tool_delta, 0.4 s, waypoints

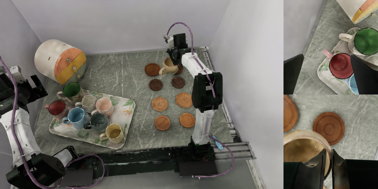R 194 770 687, -3 72 69, 89 -29 35, 9. L -522 651 389, -35 59 73, 90 0 43, 91. Camera 909, -2 87 50, 100 2 0

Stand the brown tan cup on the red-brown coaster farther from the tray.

R518569533492503510491 L500500500500500500501
